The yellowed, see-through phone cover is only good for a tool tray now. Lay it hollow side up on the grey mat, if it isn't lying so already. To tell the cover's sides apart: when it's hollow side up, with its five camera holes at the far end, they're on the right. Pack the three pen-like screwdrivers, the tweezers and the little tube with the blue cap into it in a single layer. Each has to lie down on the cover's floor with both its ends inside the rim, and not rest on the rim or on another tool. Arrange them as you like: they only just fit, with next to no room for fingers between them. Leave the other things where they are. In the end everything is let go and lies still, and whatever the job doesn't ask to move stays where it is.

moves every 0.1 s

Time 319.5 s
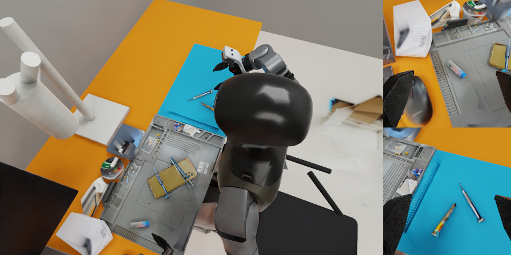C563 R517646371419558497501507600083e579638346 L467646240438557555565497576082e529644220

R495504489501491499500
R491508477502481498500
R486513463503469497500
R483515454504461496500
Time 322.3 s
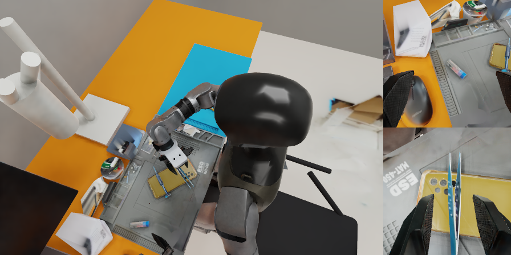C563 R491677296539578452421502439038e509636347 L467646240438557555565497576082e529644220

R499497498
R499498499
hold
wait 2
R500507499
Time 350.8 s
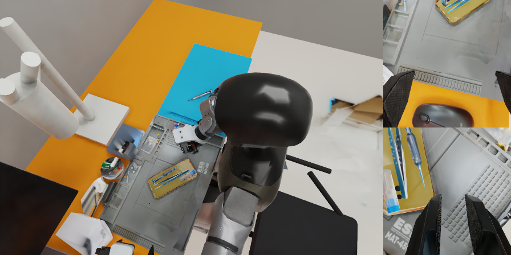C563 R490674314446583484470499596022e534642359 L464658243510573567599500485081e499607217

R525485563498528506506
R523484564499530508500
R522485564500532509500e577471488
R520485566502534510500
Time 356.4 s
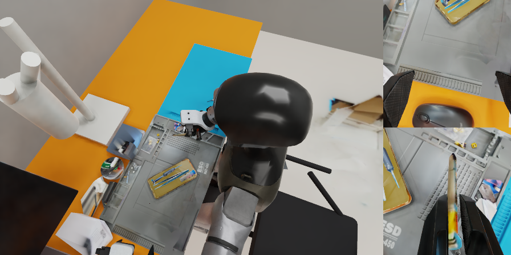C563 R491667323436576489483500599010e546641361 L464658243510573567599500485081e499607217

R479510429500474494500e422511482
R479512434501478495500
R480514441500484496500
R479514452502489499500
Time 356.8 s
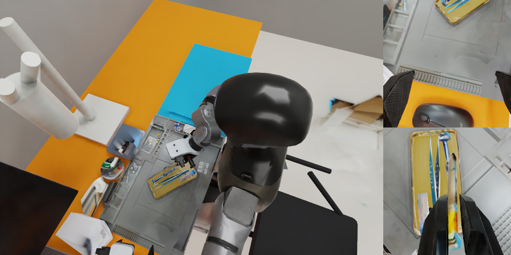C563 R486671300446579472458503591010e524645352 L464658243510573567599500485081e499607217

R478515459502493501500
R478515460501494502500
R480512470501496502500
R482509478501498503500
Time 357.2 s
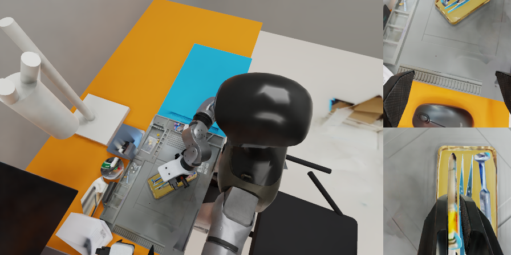C563 R480678285450581469449501586010e516647340 L464658243510573567599500485081e499607217

R487502489500500503500
R490496494499501503500
R492492498499501503500
R492491498498501504500
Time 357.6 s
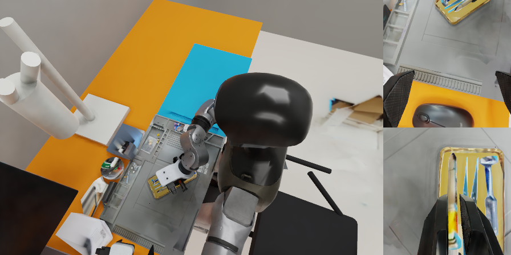C563 R479680284450581470449500586010e515647339 L464658243510573567599500485081e499607217

R493491497498501504500
R492491497498501504500
R494492497498501503500
R496494498
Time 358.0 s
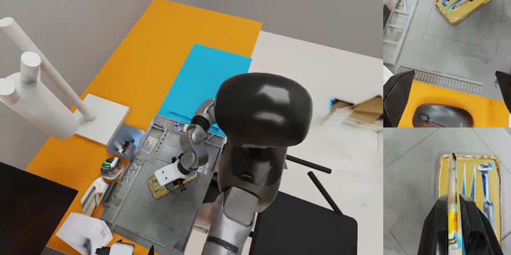C563 R478679283448580469449500586010e514647338 L464658243510573567599500485081e499607217

R498497499
R498498500
hold
hold
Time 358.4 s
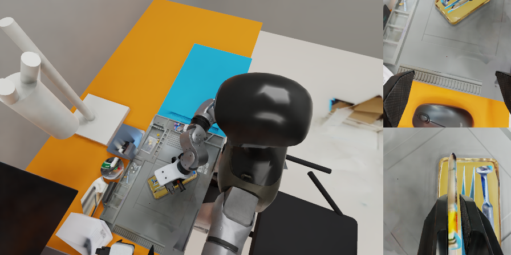C563 R478678283447579469450500586010e514647338 L464658243510573567599500485081e499607217

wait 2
R501506500
R503511499
R503516500
R503518501
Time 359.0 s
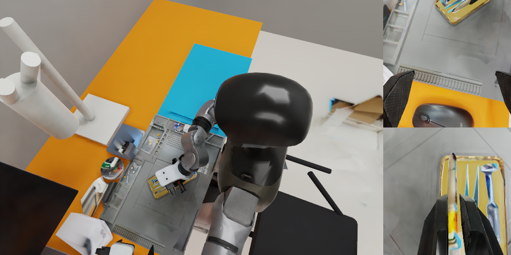C563 R478681283447578468450501586010e515648338 L464658243510573567599500485081e499607217

R501516501
R501514501
R502509501
R502506501
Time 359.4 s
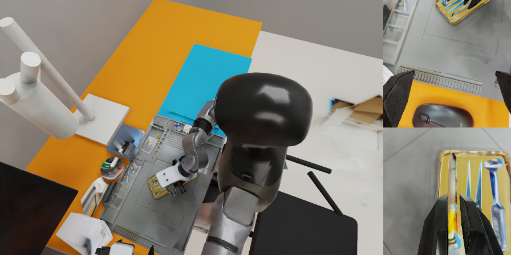C563 R478684283446578469450500586010e516649338 L464658243510573567599500485081e499607217

R502504501
R502504501
R502504501
R502504501
R502503501
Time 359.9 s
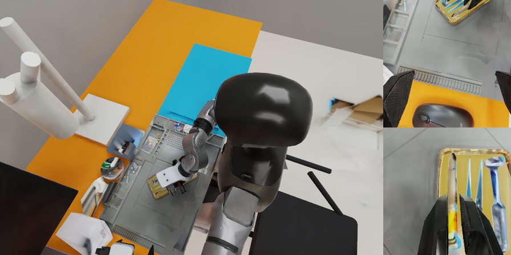C563 R478684283447579469450500586010e516649338 L464658243510573567599500485081e499607217

R502502500
hold
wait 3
R500500500501501500506
R500500500500501499506
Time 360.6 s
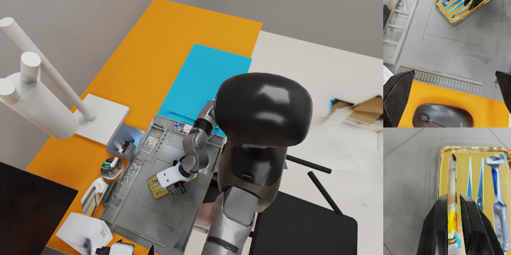C563 R478685283447579469450500587013e517649338 L464658243510573567599500485081e499607217

hold
hold
hold
hold
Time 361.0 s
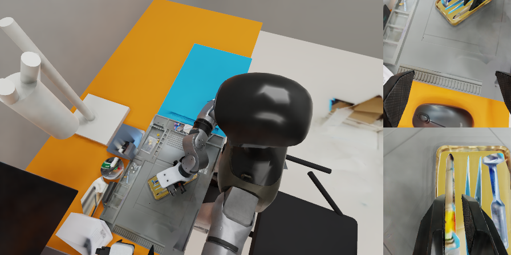C563 R478685283447579470450500587015e516649338 L464658243510573567599500485081e499607217

R499494501
R499489501
R501477505
R504467508500499501500
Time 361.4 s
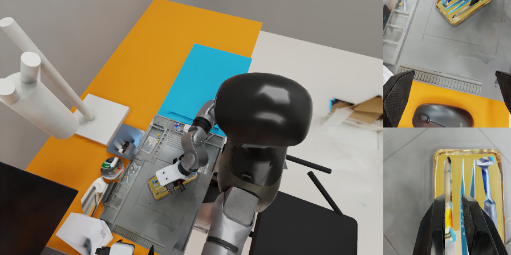C563 R478682284448580470451500587015e516648338 L464658243510573567599500485081e499607217

R515464525499498501500
R524465541499497501500
R532476558
R537485561498497502500
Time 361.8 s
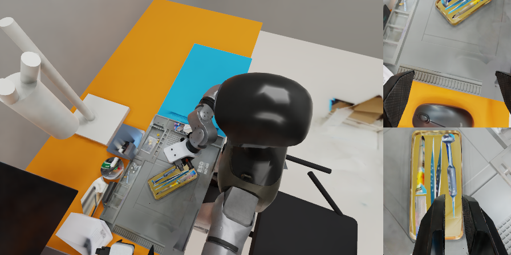C563 R484672299447580471451499587015e521644351 L464658243510573567599500485081e499607217

R539491565498499502506
R536490565498499505506
R533489567499501506507
R530487570501503508500
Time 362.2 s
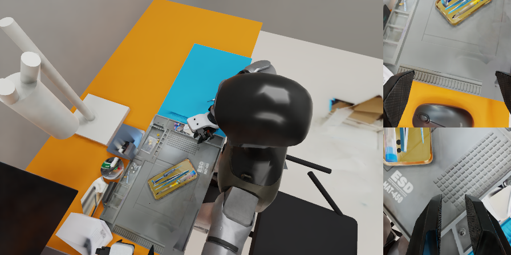C563 R505674326453583469456508590022e558629364 L464658243510573567599500485081e499607217

R523483573503505511505
R518479576505505514500
R519484581508507513500
R528493578508508507500
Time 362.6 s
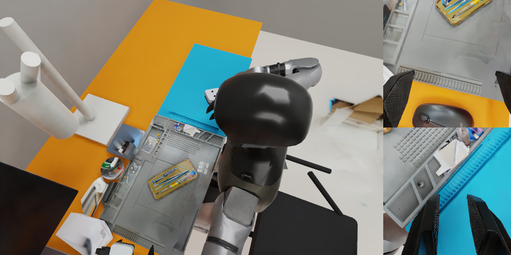C563 R513671347442577474465506594026e581617354 L464658243510573567599500485081e499607217

R532504567506508503500
R533510558504508501500
R534516551502509500500
R534520547501509499500
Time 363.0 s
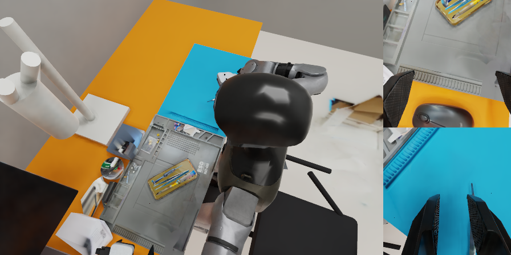C563 R524673370436575484476500597026e585619349 L464658243510573567599500485081e499607217

R530520537500508498500
R526517528500506497500
R518511515500503497500
R512506507500502497500
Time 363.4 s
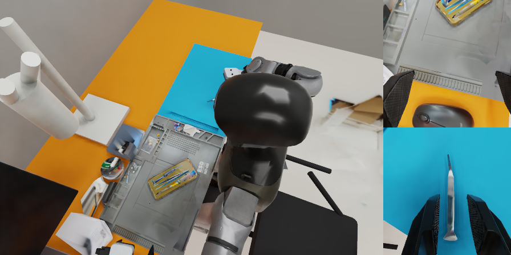C563 R530678378436576488482500598026e584623350 L464658243510573567599500485081e499607217

R507503502
R506501501
R505501501
R505501501
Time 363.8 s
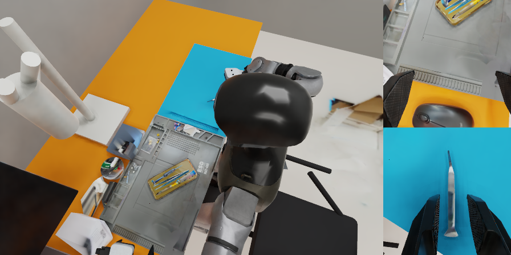C563 R531678378436576488483500598026e584622350 L464658243510573567599500485081e499607217

R503500502
R502500502
hold
hold
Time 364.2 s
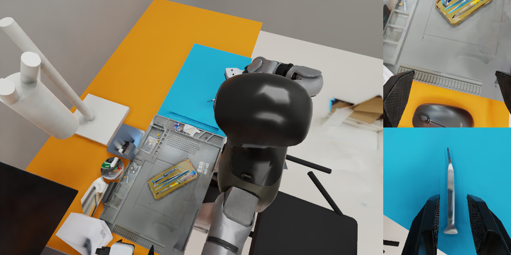C563 R531679379437577489483501599026e584622350 L464658243510573567599500485081e499607217

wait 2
R506506501
R512513502
R512518501
R510520499
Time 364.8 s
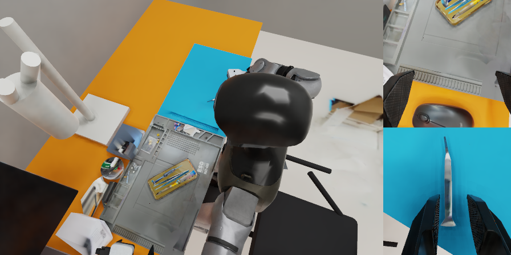C563 R534681380436576490484500599026e584624349 L464658243510573567599500485081e499607217

R505519498
R503519497
R503513497
R502508497
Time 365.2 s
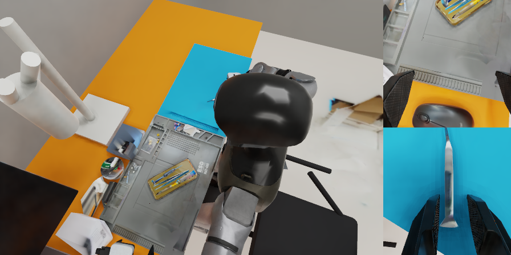C563 R535686380436576489484500599026e582628349 L464658243510573567599500485081e499607217

R502504497500498499482
R500503497500498500482
R501502497500499500490
R501503498
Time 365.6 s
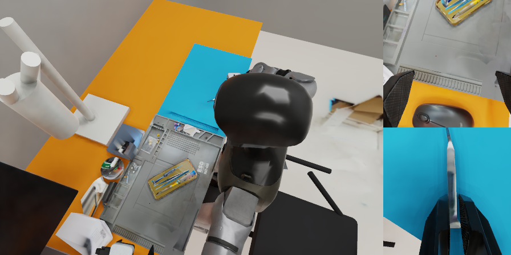C563 R534686380436576489482499598009e582628350 L464658243510573567599500485081e499607217

R501503497
R501503497
R501502497
R501502497
R501502498
R501502498
R501502498
R501502498
R501502498
R501502498
R501502498
R501502498
R501502498
R501502498
R501502498
R501491498
R501481498
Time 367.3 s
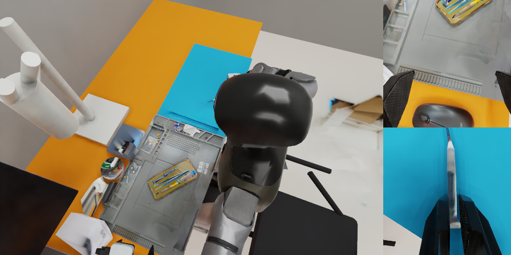C563 R535686380437577489482499598009e583627349 L464658243510573567599500485081e499607217

R495465493499498500500
R483452490501496503500
R469456472501491504500
R458464458502488504500
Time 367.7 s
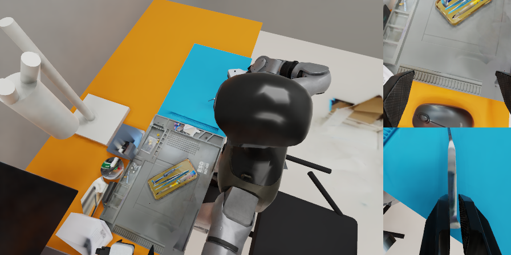C563 R535676374440579485479503598008e586617348 L464658243510573567599500485081e499607217

R450477444502485504500
R450487437501485503500e494501509
R452493432500486503500e487509516
R457497429499488501500
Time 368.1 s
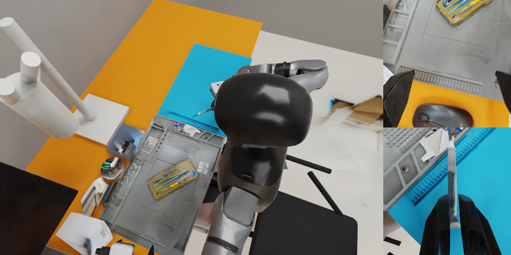C563 R515669352441577475460499592008e582615353 L464658243510573567599500485081e499607217

R462499427499490499500
R466500426498493498500
R471506427496496496500
R492511451494500492500
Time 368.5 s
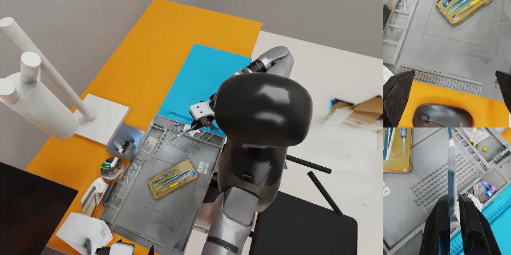C563 R499666331438573472451492587008e563618366 L464658243510573567599500485081e499607217

R512517473493502489500e472496510
R520515491496502490500e495489502
R504501495
R499497494
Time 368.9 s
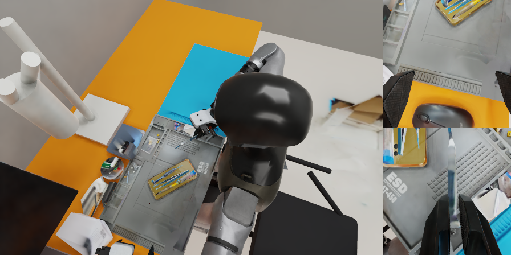C563 R502671325445578469453502588008e557617368 L464658243510573567599500485081e499607217

R498497495
R499497497
R500498497
R501498497
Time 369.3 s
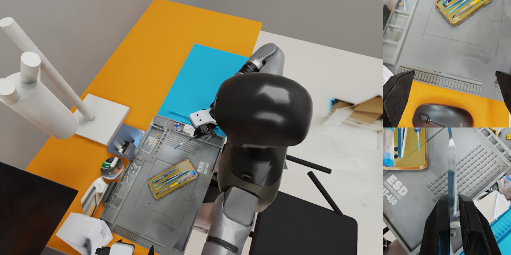C563 R501671325444577469453502588008e557617368 L464658243510573567599500485081e499607217

R501498497
R501498497
R501499497
R501499497
R501499497
R501499497
R501499497
R494500487499497499500
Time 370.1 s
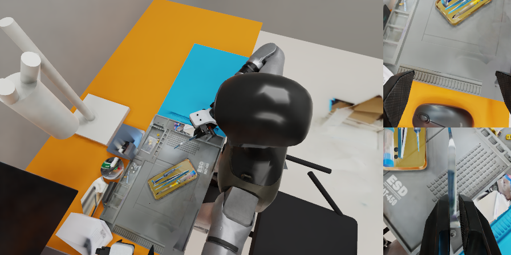C563 R501670325444577469453501588008e555619368 L464658243510573567599500485081e499607217

R488502478499496498500
R483507462498496494500
R485518460500498489500
R485525462500503487500
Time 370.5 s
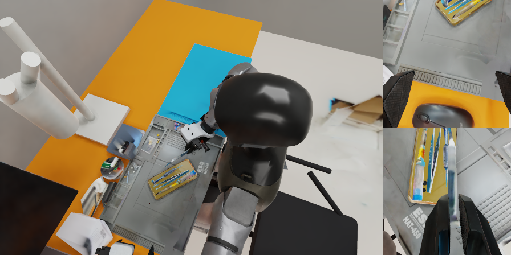C563 R494668307446573459445506583008e539635365 L464658243510573567599500485081e499607217

R489532471503508487500
R491529480504510489500
R491525486504509492500
R493519499504508494500
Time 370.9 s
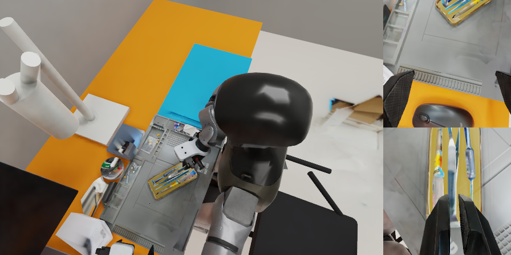C563 R492674297451578461450511586008e529645355 L464658243510573567599500485081e499607217

R494514505503506496500
R494510509503505498500
R494509508503504498500
R494508508503504498500
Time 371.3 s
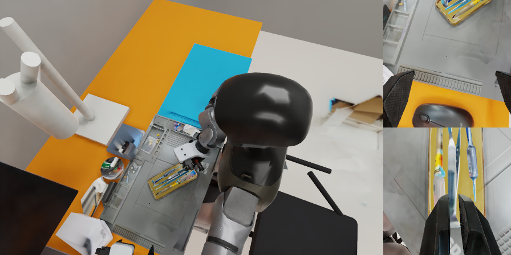C563 R492675297451579463451510587008e529646354 L464658243510573567599500485081e499607217

R494508508503503498500
R495506505502502498500
R497504503
R499502501
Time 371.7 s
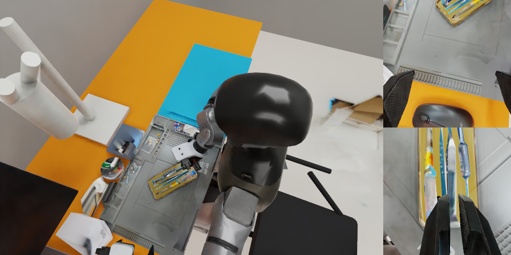C563 R491677298451580466454509588008e528645354 L464658243510573567599500485081e499607217

hold
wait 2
R499506500
R499512501500501500500
R498515501
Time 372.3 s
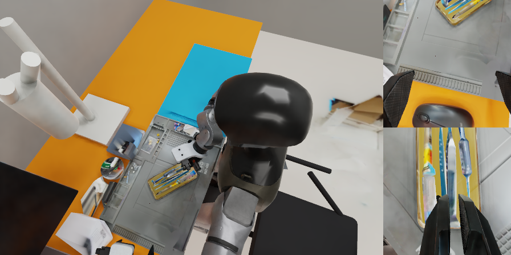C563 R491680299452581466454510588008e529646354 L464658243510573567599500485081e499607217

R499514501
R499508500
R499504500
hold
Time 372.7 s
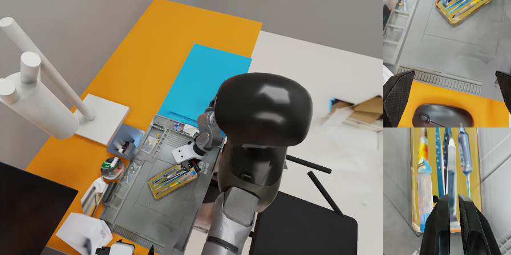C563 R490683299451581466454509588008e531647354 L464658243510573567599500485081e499607217

hold
hold
hold
R500500501500502500500
R499501502
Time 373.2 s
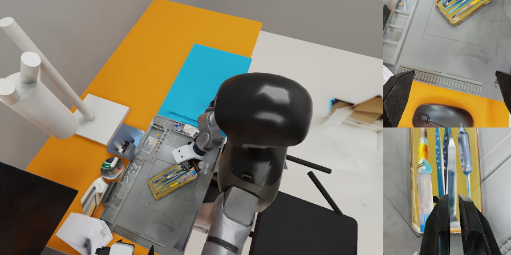C563 R490683299451580466455510589008e531647354 L464658243510573567599500485081e499607217

R499502502
R499503501
R499505501
R500506501
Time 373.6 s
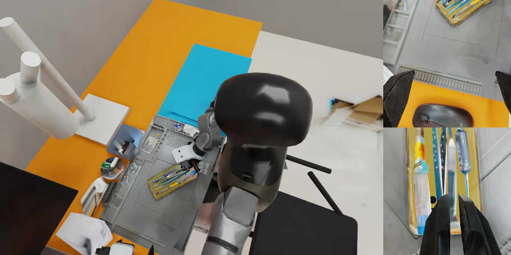C563 R490684299451580467456509589008e531647353 L464658243510573567599500485081e499607217

R500504500
hold
hold
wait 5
R501501501500501500506
